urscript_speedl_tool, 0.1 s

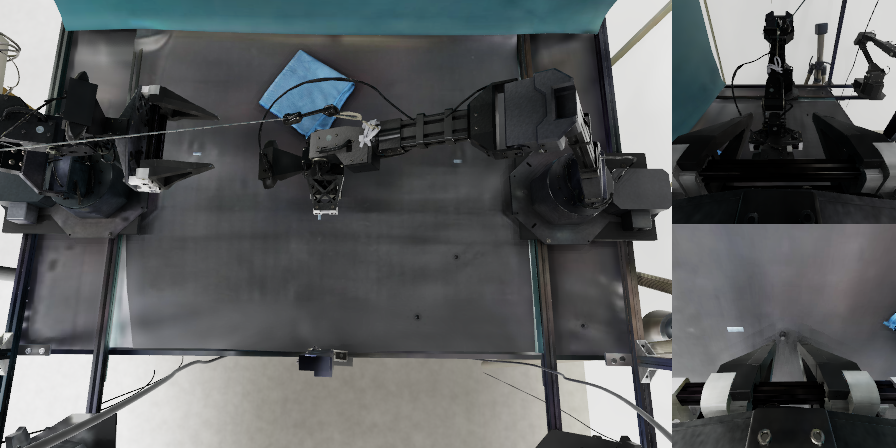R -18 910 283, 3 100 0, 1 0 100, 22. L -190 631 266, 100 1 -3, -3 -1 -100, 69. Camera 925, 0 98 22, 100 0 0

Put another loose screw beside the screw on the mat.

speedl(in_tool([-0.104, -0.046, -0.069, -0.05, -0.02, 0.02]), a=5) # right
rq_move(144) # right
speedl(in_tool([0.000, 0.000, 0.000, 0.00, 0.00, 0.00]), a=5) # left
rq_move(2) # left
